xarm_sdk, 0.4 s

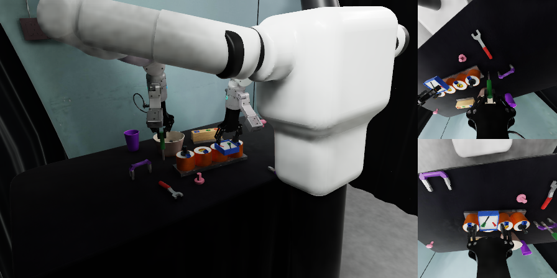R 366 -7 119, 25 0 -97, 2 100 0, 71. L 421 225 169, 24 -10 -97, 40 92 0, 15. Camera -438 532 525, 80 -46 -39, -50 -87 -1
right.set_servo_cartesian([366.5, -6.8, 118.7, 179.9, 14.4, 179.1])
right.set_gripper_position(835)
left.set_servo_cartesian([421.2, 224.9, 168.7, 179.9, 14.8, 156.5])
left.set_gripper_position(172)

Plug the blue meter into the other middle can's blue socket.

right.set_servo_cartesian([370.2, -6.9, 113.8, 180.1, 14.8, 179.3])
right.set_gripper_position(850)
left.set_servo_cartesian([421.2, 224.9, 168.9, 179.9, 14.8, 156.6])
left.set_gripper_position(0)
